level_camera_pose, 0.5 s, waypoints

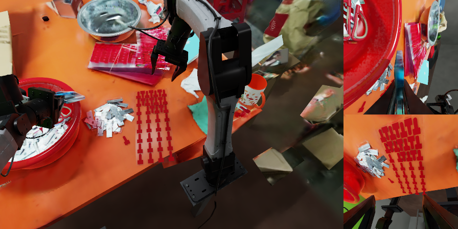R -25 531 503, -34 91 -23, 94 31 -16, 66. L -327 521 388, 9 60 79, 20 -79 58, 10. Camera 706, 0 84 54, 100 -1 0
R494633376466591477594531484066 L418630347509560579520421558010

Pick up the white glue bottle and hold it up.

R522643385493598483587514547046 L385645350463549579480413545000
